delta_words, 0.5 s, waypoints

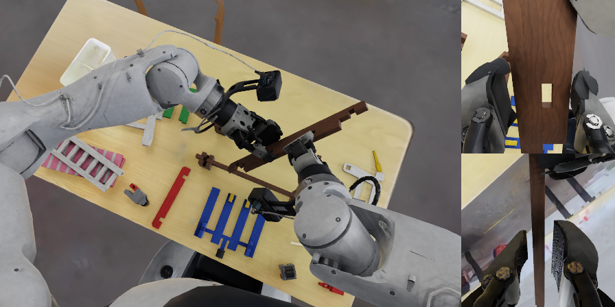R 137 603 163, 0 72 69, -61 -55 57, 20. L 86 652 170, 79 37 -49, -21 -58 -78, 48. Camera 920, 0 97 24, 100 0 0

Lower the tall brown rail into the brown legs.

R left 1 down 11 away 8 tipaway 0 close 4 L close 43
